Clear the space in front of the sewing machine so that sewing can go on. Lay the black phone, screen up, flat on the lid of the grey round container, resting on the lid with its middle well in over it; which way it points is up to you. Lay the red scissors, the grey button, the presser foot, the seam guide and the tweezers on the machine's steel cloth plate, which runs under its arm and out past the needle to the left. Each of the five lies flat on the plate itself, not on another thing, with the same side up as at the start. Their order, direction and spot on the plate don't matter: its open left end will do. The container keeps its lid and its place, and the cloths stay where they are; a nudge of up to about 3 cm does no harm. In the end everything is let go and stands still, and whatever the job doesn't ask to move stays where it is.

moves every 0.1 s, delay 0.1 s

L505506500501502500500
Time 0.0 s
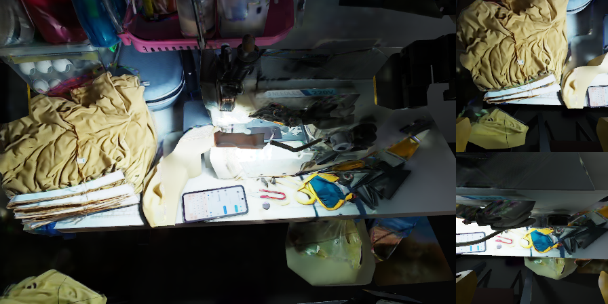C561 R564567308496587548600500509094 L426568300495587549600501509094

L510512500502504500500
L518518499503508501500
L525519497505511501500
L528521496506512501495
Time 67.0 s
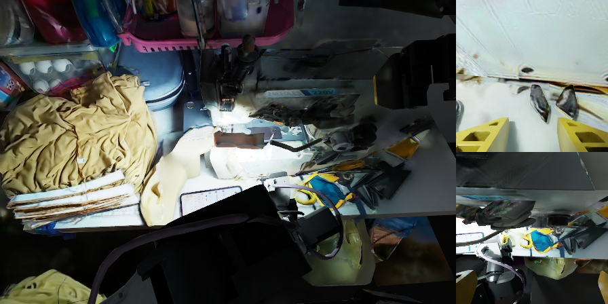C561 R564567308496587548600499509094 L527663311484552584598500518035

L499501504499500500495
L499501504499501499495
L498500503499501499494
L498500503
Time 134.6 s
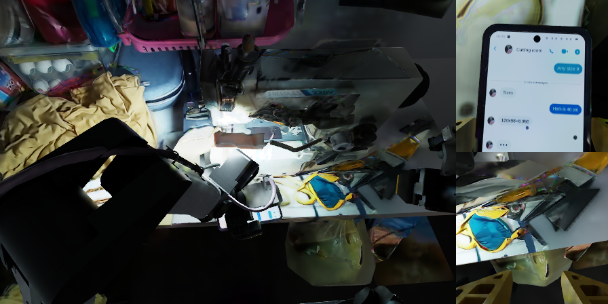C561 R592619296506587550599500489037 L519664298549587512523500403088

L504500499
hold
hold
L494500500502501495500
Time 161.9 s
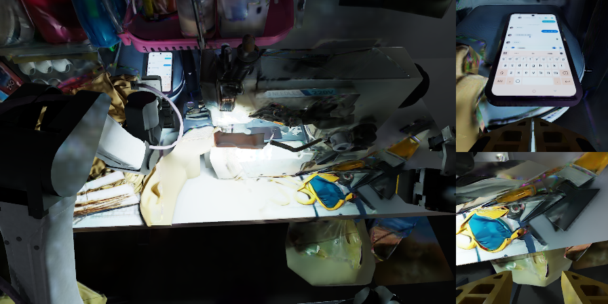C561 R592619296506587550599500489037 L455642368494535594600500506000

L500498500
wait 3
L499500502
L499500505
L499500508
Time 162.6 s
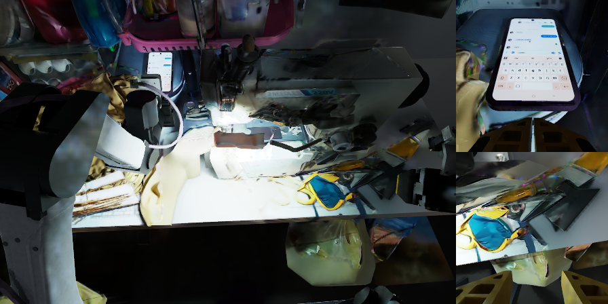C561 R592619296506587550599500489037 L455640368494534594600500506000

L499500510
L497504509
L496507509
L495510509
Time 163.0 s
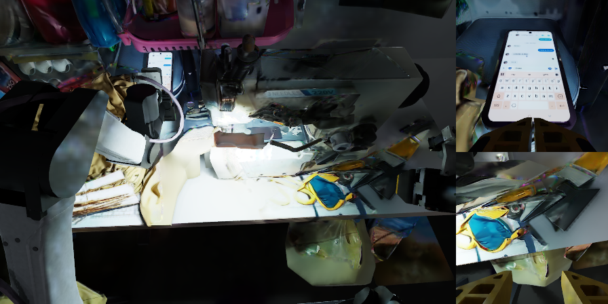C561 R592619296506587550599500489037 L456637372495531595600499506000

L495512509
L495516508497499500500
L494519507496499501500
L493524503495499501500
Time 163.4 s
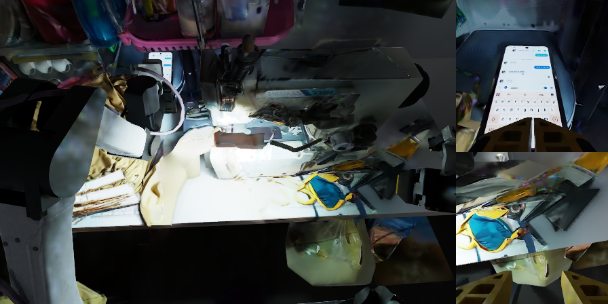C561 R592619296506587550599500489037 L457633375495528596600499505000

L493527503494499501500
L492530504494499501500
L492529503494499501500
L491529503494498501500
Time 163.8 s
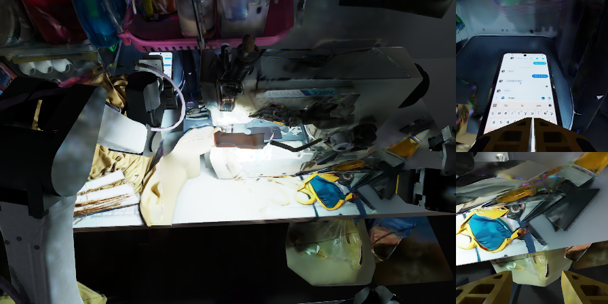C561 R592619296506587550599500489037 L457632377496527596600499505000

L490529506494498501500
L490528506494498501500
L490528506494498501500
L490528506494498501500
L490528506494498501500
L490528506494498501500
L490528506494498501500
L490528506494498501500
L490528506494498501500
L490528506494498501500
L490528506494498501500
L490528506494499501500
L490528506494498501500
L490528506494498501500
L500500500500500500500
hold
L499502500
L496503500
L496500494498499500500
L496498489497498501500
L495496482496498501500
L495499477495498501500
L494506474493498501500
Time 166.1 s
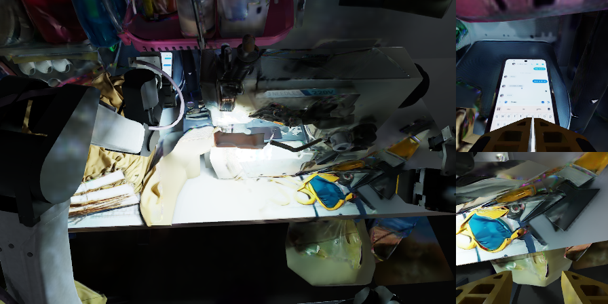C561 R592619296506587550599500489037 L457628375496527596600498505000

L494511472492498501500
L493514472493498501500
L493515472494498500500
L494518473494497500500
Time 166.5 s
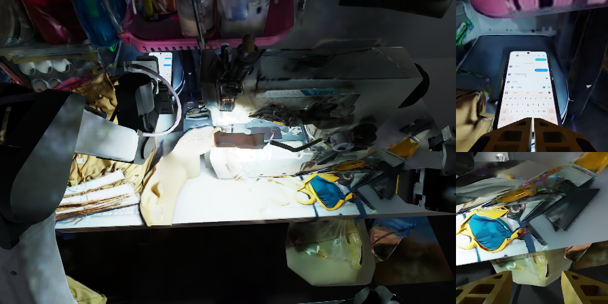C561 R592619296506587550599500489037 L456628367496531595600499505000

L494519474496497500500
L495521477497497500500
L494525480496497500500
L493529488496497500500
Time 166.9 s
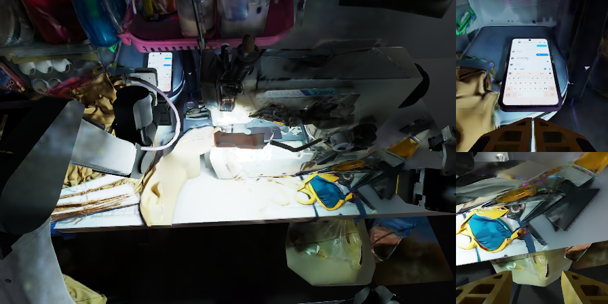C561 R592619296506587550599500489037 L456630362496531595600500504000

L494533495496497500500
L494538502494497500500
L493543506492497501500
L493532507494497500500
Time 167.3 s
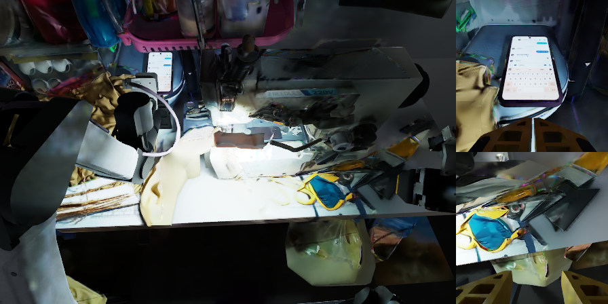C561 R592619296506587550599500489037 L456632362496530595600499504000

L493525509495497500500
L493525508495498500500
L493527507494498500500
L493529505493498500500
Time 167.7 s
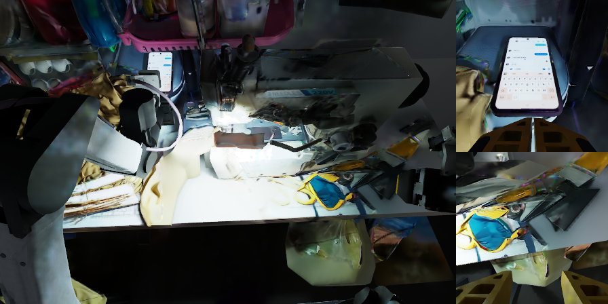C561 R592619296506587550599500489037 L457633366496529596600499504000

L492528503494498500500
L492527504494498500500
L491528505494497500500
L491528505494497500500
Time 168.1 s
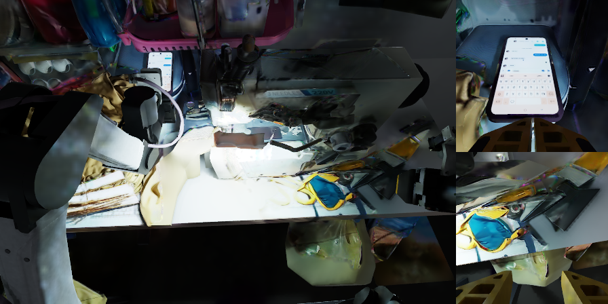C561 R592619296506587550599500489037 L457634368496529595600499504000

L490528502494497500500
L490528499493498500500
L490528497493498500500
L490527498494497500500
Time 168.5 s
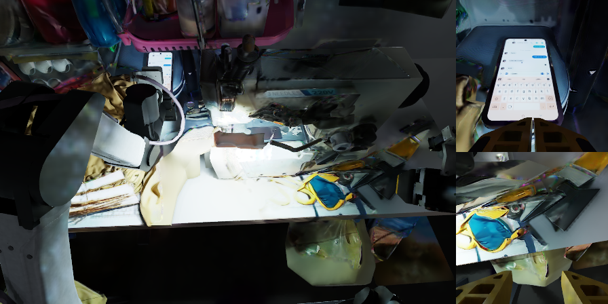C561 R592619296506587550599500489037 L457634369496530595600499504000

L489526498494497500500
L489526498494497500500
L490522497495498500500
L494513498497498500500
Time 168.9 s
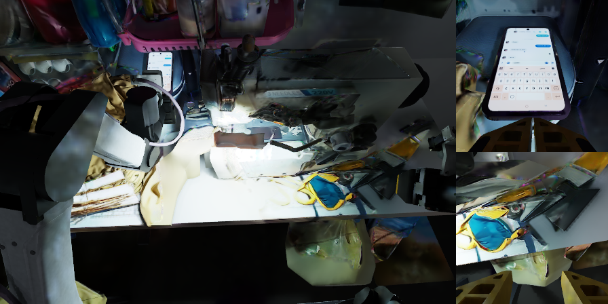C561 R592619296506587550599500489037 L455640369495534594600500506000

L498505500
hold
hold
hold
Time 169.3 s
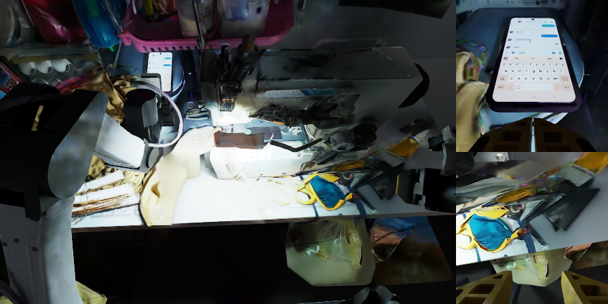C561 R592619296506587550599500489037 L455641369494535594600500506000

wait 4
L500500503
L500500506
L499500508
L498500509
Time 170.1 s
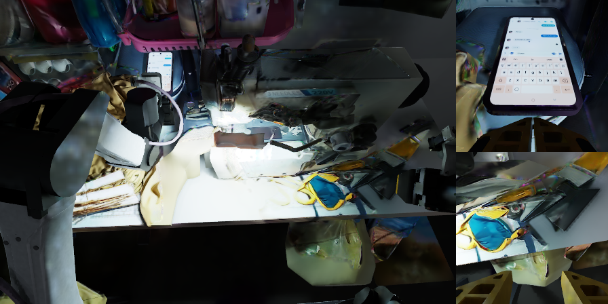C561 R592619296506587550599500489037 L455641370494535593600500506000

L498500510501500500500
L497500511
L496499511
L495499510
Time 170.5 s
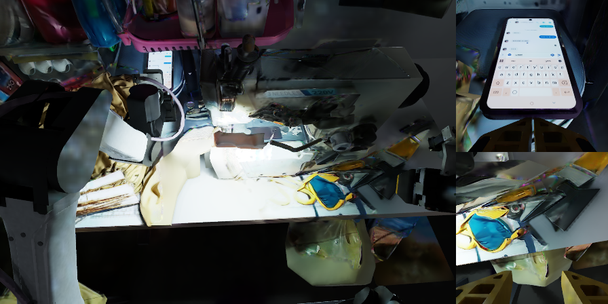C561 R592619296506587550599500489037 L455641373494534594600500506000

L495500507
L496501506501501500500
L496501507
L496502506
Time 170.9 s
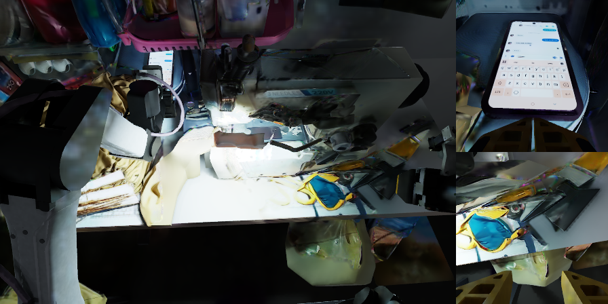C561 R592619296506587550599500489037 L455640376494533594600500507000

L496502507
L496502507
L496502506
L496503503
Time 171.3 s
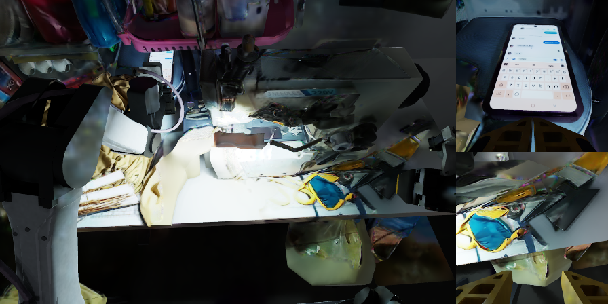C561 R592619296506587550599500489037 L454640378494533594600499507000

L497503501
L497504500
L498503500
L498504500
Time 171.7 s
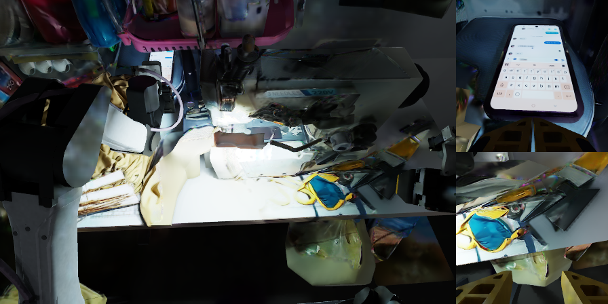C561 R592619296506587550599500489037 L454640379494533594600499507000

L498503500
L498503499
L499503499
L499503499
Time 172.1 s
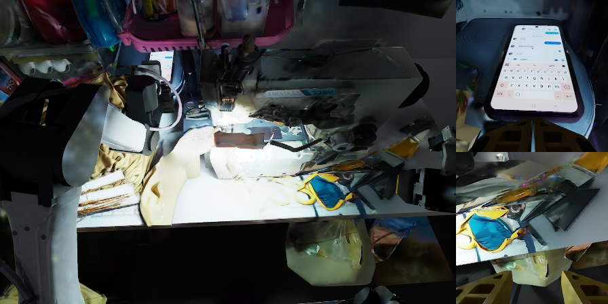C561 R592619296506587550599500489037 L454640379495532594600499506000

L499503499
L499503499
L499503499
L499503499
L499500492
L499497485498501500500
L498491471495504500500
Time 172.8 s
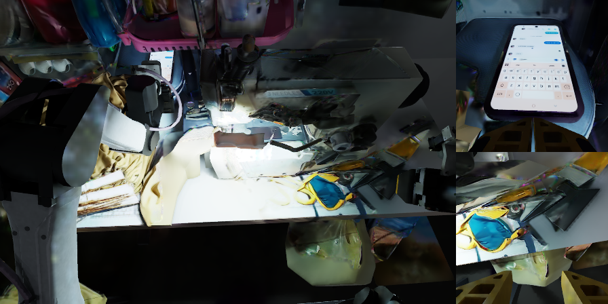C561 R592619296506587550599500489037 L454640379495532594600499506000

L498485460493508500500
L498477456492512500540
L496466459493514501540
L493466466495511501540
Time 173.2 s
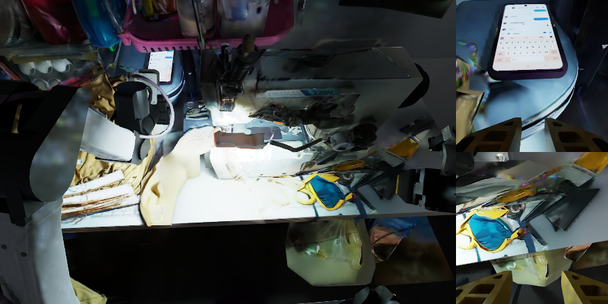C561 R592619296506587550599500489037 L455640367505543590600499495027

L491463468496512502540
L492458465496515502540
L489456461495516503526
L495452464497520503510
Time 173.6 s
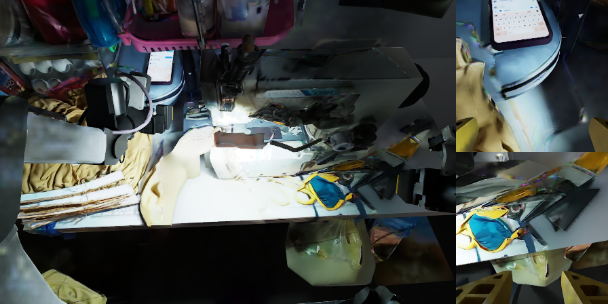C561 R592619296506587550599500489037 L451635355515557580598498483087

L509452470500523503500
L513454475502523502500
L512461488506517502500
L511464500510511501500
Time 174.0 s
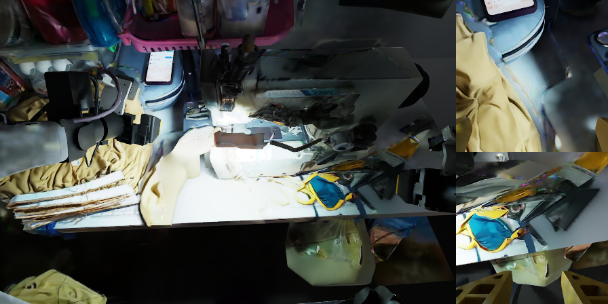C561 R592619296506587550599500489037 L449630343527568568594496467093

L509466506511507500500
L507468506510504500500
L506468506509503500500
L506469506509503500500
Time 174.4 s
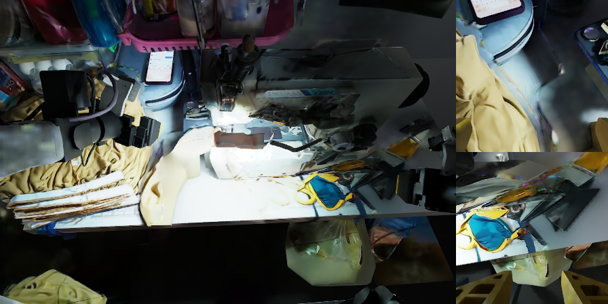C561 R592619296506587550599500489037 L450628342531567568592497461093

L505472506508502500500
L505482504505502500500
L504493502
L502499500
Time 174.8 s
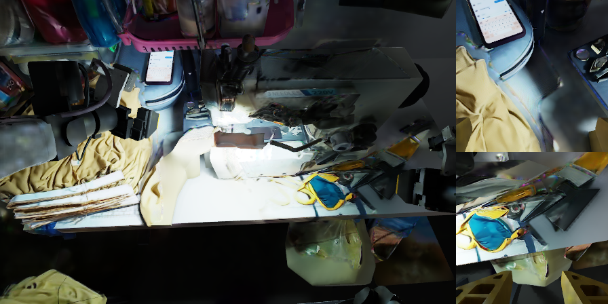C561 R592619296506587550599500489037 L450621344532562571592500460093

hold
hold
hold
hold
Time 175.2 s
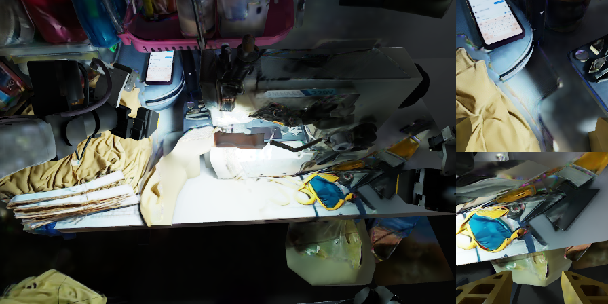C561 R592619296506587550599500489037 L450621344532562571591500460093

hold
hold
hold
hold
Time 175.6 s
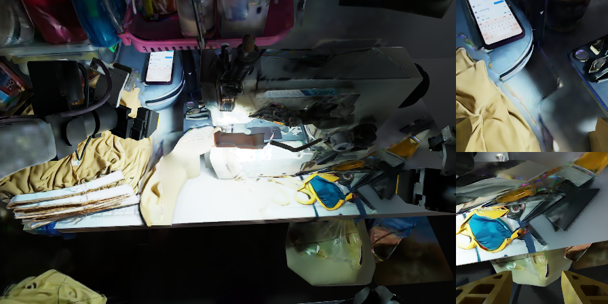C561 R592619296506587550599500489037 L450621344532562571591500460093

hold
hold
hold
hold
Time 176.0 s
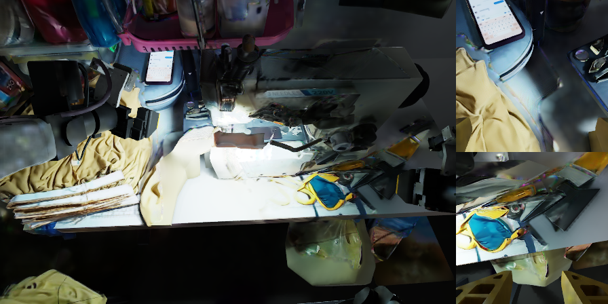C561 R592619296506587550599500489037 L450621344532562571591500460093

done
